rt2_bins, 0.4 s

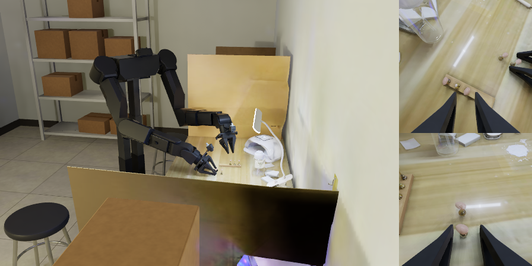R 649 13 14, 68 47 -56, 56 -83 -2, 34. L 627 143 78, 58 -23 -78, -37 -93 0, 23. Camera 1806 -1099 797, -71 62 -34, 66 75 0

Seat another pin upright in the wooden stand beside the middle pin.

0 128 128 128 128 128 128 167 128 127 128 128 128 128 193
